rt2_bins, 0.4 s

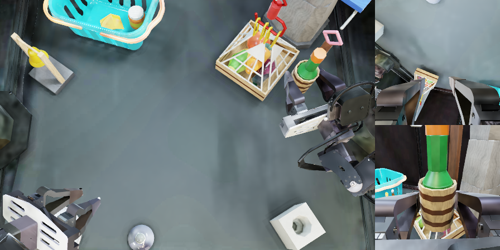R 36 -229 242, 95 31 -9, 31 -95 -1, 40. L -182 160 218, 40 -53 -75, 43 83 -35, 34. Camera -242 -14 848, 29 0 -96, 0 -100 0

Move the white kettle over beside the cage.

0 128 128 128 128 128 128 255 117 157 117 154 169 158 107
